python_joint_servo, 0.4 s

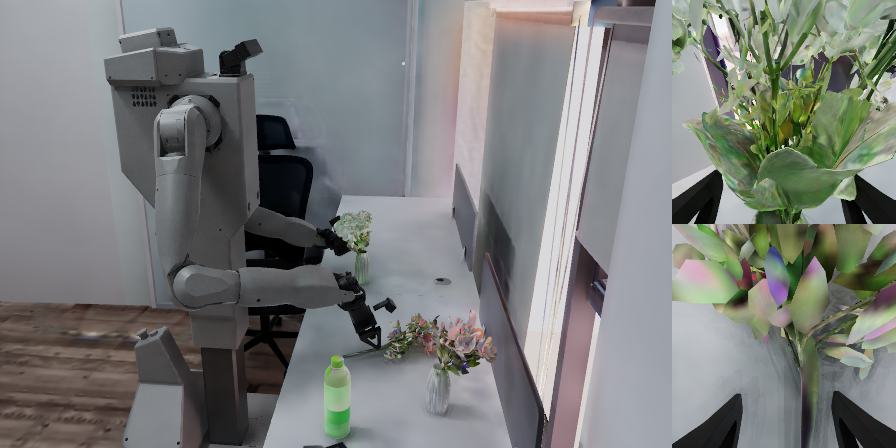R joints -5 -32 31 92 -48 -53 -18, 537 -204 41, 42 14 -90, 26 -96 -3, 55. L joints -18 13 14 -84 21 -37 59, 454 288 154, 72 -67 20, -63 -75 -20, 71. Camera 571 -1757 980, -9 93 -34, 100 10 0
right.servo_j([-0.092, -0.561, 0.533, 1.599, -0.840, -0.918, -0.314])
right.gripper.move(0.055)
left.servo_j([-0.319, 0.220, 0.243, -1.467, 0.372, -0.643, 1.029])
left.gripper.move(0.071)

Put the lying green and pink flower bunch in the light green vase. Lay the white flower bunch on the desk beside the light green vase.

right.servo_j([-0.170, -0.589, 0.622, 1.533, -0.923, -0.879, -0.355])
left.servo_j([-0.298, 0.191, 0.244, -1.459, 0.353, -0.636, 1.039])
left.gripper.move(0.070)
